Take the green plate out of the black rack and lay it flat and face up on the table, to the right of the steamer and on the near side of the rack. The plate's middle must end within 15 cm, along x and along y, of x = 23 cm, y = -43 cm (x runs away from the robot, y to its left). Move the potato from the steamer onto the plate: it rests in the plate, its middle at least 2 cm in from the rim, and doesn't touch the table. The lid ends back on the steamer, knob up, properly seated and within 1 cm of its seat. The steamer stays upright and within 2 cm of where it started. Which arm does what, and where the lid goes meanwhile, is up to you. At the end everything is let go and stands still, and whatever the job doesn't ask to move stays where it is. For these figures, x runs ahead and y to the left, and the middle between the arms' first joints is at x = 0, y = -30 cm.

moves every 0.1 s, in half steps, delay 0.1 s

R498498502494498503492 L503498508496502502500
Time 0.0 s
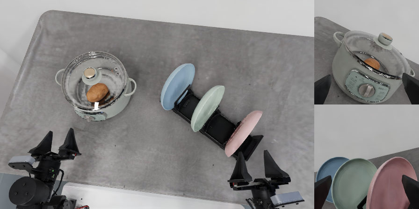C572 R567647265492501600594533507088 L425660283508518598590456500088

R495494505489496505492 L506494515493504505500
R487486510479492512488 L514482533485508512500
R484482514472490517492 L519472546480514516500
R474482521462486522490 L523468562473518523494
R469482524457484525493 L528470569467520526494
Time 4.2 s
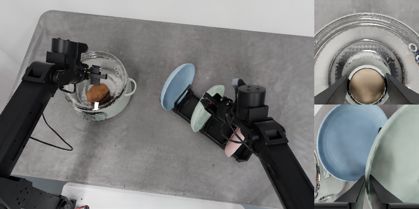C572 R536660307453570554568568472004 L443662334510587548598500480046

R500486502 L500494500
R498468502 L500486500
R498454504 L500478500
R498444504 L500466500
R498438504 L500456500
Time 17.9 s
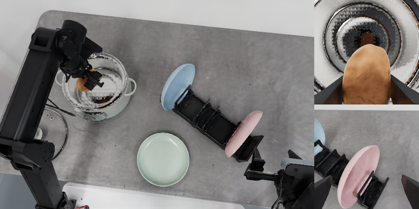C572 R576639265510558581599499488087 L442662327503600509580503440050

L521500475
L546498448
L565496432502496498490
L583498414500496498490
L588502407500494498490
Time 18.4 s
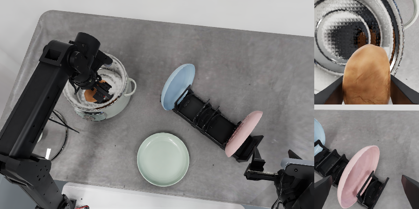C572 R576639265510558581599499488087 L452662315503600508580503440050

L590516405498494500490
L590524409498494500490
L589540415
L589548419500496500490
L592552423
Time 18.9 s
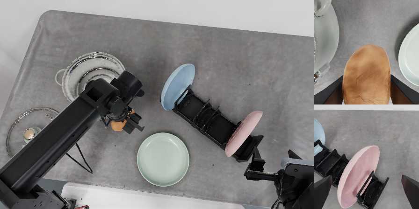C572 R576639265510558581599499488087 L477670289502600505580502439050

L592554423500496500490
L588558425
L586562426500496500490
L573566437
L562572448500498500490
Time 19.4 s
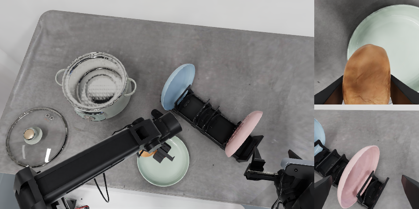C572 R576639265510558581599499488087 L497682271501600504579501439050

L540570467
L528568479
L515554490
L509544495
L504526502
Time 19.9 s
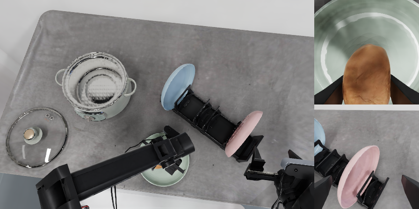C572 R576639265510558581599499488087 L505697264501600503579501439050

L500516502
L498508502
L498506502
L498506502502498502528
L496506502502498502528
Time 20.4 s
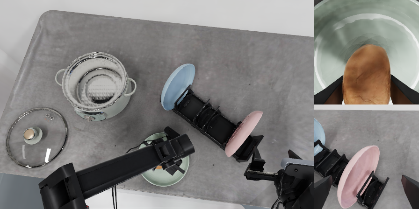C572 R576639265510558581599499488087 L505700264502600503580501440052

L496504502502500502522
L496504502
L498502502
L498502500
L498490500
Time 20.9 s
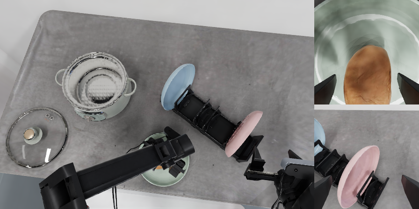C572 R576639265510558581599499488087 L505700264501600504580502440076

L498478500
L498452500
L496432500
L472428503504492498500
L448434506506486499500
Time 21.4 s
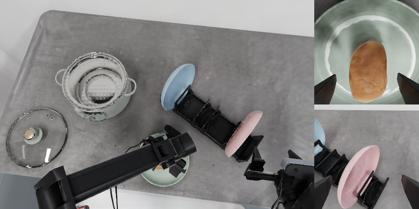C572 R576639265510558581599499488087 L505691264502600505580501440076

L415454512508476501500
L391474517512470501500
L378486520514464500500
L376488524518462498500
L374490525518460498500
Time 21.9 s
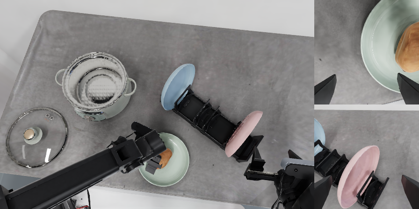C572 R576639265510558581599499488087 L480683267499599513591506459076

L374488525518462498500
L374490525518462498500
L372490523518462498500
L372490523518464498500
L372490523518466498500
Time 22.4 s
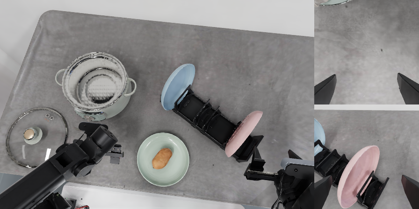C572 R576639265510558581599499488087 L445682272493596526600508496076

L372490523518468500500
L374490521518468500500
L376490521518468498500
L378490522518470498500
L378488524520472498500
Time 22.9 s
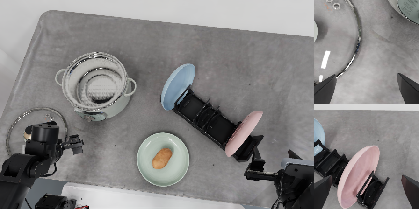C572 R576639265510558581599499488087 L416680275484593534596507526076

L376488526520472500500
L390488525520476500500
L402488525518480500500
L430486522516486500500
L452484522514492500500
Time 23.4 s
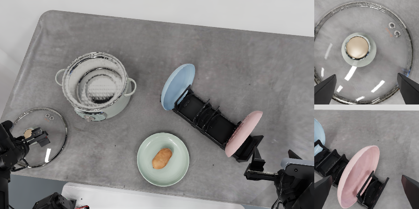C572 R576639265510558581599499488087 L388680278475589538586502551076

L478484517510498501500
L491486513508502501500
L499488510506502501500
L499488510506502501500
L499488508
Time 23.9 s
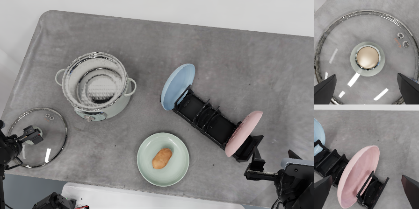C572 R576639265510558581599499488087 L384680279475588540585501553076

L499488508
L499490508
L498494504
hold
hold
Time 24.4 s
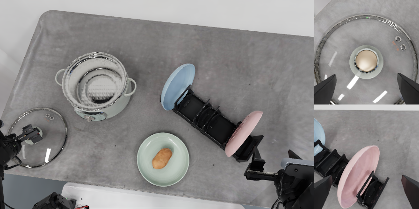C572 R576639265510558581599499488087 L384679280474587542585500553076

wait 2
L498508504500500500495
L497516506500500500495
L493534513500500500494
L492548515
L486554520
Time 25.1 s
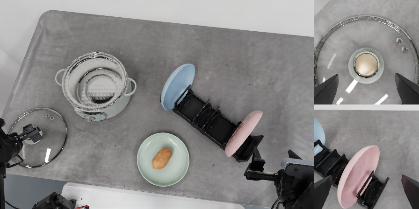C572 R576639265510558581599499488087 L383682282475587542585500552070

L485556524
L486548522
L490538517
L493526511
L495520507
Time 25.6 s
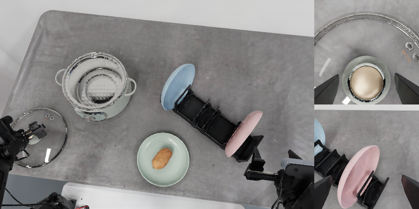C572 R576639265510558581599499488087 L380694287475587543586499552069

L498512502498498500460
L500508498498498500460
L502504496498498500460
L502504496498498500460
L502504496498498500460
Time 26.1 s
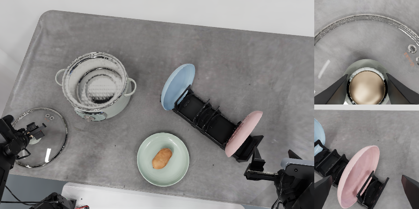C572 R576639265510558581599499488087 L380695288474587543585500552046

L502504496498498500460
L502492496
L500480496
L500452496
L496424504
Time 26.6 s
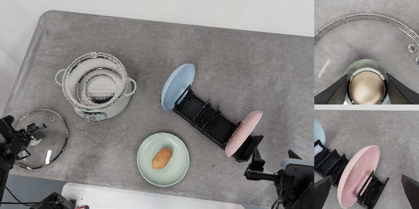C572 R576639265510558581599499488087 L381694286475588540585500553046

L494396515506500503490
L494382517509500505490
L504380518506500503490
L512384519
L516396518
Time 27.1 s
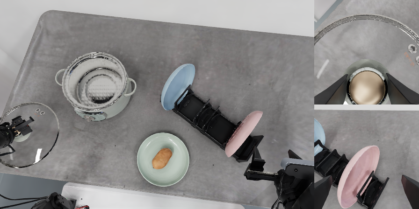C572 R576639265510558581599499488087 L382669288475588540585500552046

L514408518
L510432515
L506448513
L499468508504498504490
L495478509506498503490
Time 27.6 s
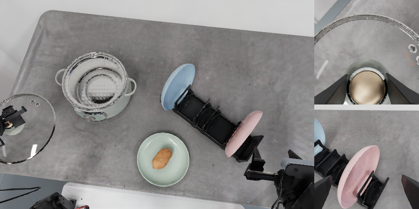C572 R576639265510558581599499488087 L385657290476589539585500552046

L493482509507498505490
L491480511509500505490
L491480511509500505490
L493480513509500505490
L495482511506500503490
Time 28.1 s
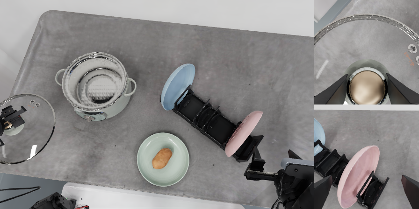C572 R576639265510558581599499488087 L385656290476589539585500553046

L495488509506500503490
L496494504
hold
hold
hold
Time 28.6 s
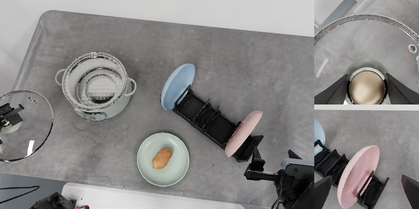C572 R576639265510558581599499488087 L384654291474587542585500553046

L513502509498504500490
L524502517498510500490
L551502536500518498490
L571498552502524498490
L592496568502532498490
L602496577502536500490
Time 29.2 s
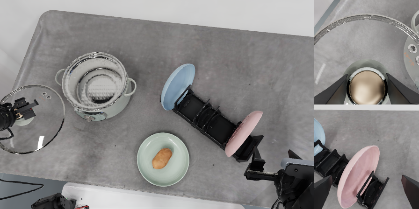C572 R576639265510558581599499488087 L396655299481588544592501540046

L604498581502538500490
L604498581502536500490
L604498579502536500490
L606498578502538502490
L602498577502538502490
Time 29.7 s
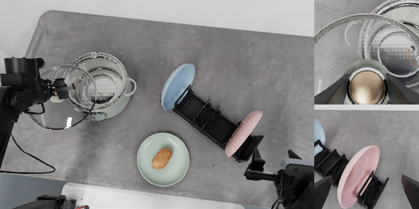C572 R576639265510558581599499488087 L424655320497588548600500505046

L601500575500538500490
L584506561500532500490
L568516544500526500490
L539524524498516500490
L520524516500510500490
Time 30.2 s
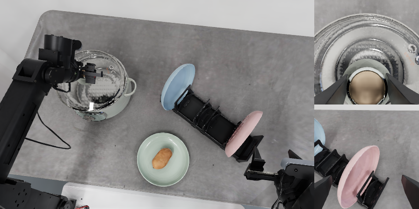C572 R576639265510558581599499488087 L441658333508588547599500483046

L509520507
L506522503
L504518500
L504512500
L502508500
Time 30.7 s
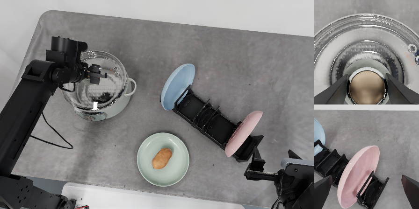C572 R576639265510558581599499488087 L443662335509588547598500480046

L502504500
L502504500500500500531
L502504500500500500531
L502504498498500500525
L499516488492500501506
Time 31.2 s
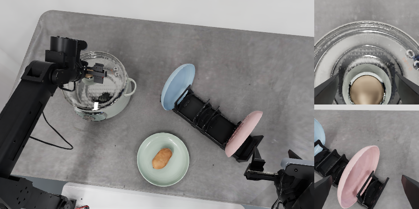C572 R576639265510558581599499488087 L443660336510585551598500480075

L499518488492500501500
L499514492494500501500
L499512494
L500508496
L500504498
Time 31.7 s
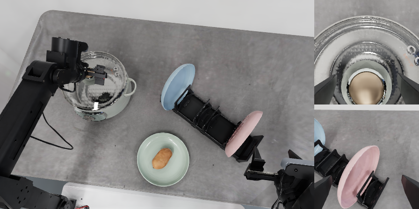C572 R576639265510558581599499488087 L443662335510587548598500480075

hold
L500492496
L499484492
L496456482500500500512
L495428476502500500512
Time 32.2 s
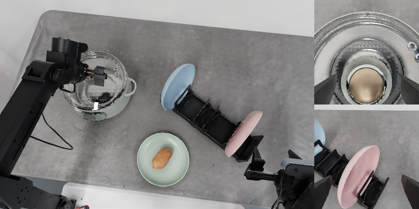C572 R576639265510558581599499488087 L443661334509588547598500480078

L492410469504500500507
L492412463
L494432466
L495450474
L498476486
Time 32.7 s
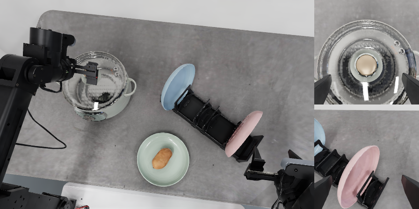C572 R576639265510558581599499488087 L441642327509587548598500480088

L499490494
L500494498
L500494500
L500494500
L500494500
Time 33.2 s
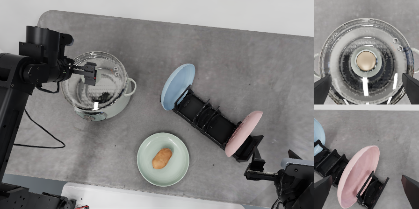C572 R576639265510558581599499488087 L441641326509587548598501480088

L500494500
hold
hold
hold
hold
hold
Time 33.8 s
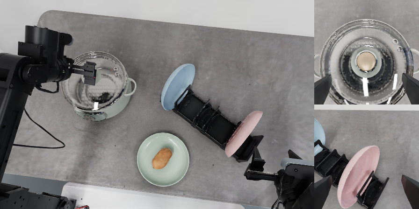C572 R576639265510558581599499488087 L441641326509587548598500480088

hold
hold
hold
hold
hold
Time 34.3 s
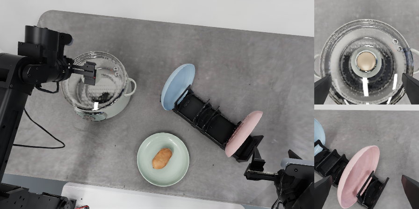C572 R576639265510558581599499488087 L441641326509587548598500480088

hold
hold
hold
hold
hold
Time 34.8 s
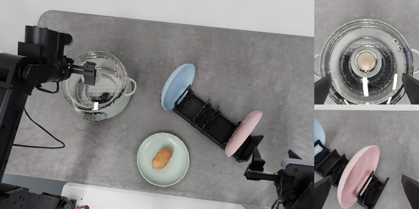C572 R576639265510558581599499488087 L441641326509587548598500480088

done
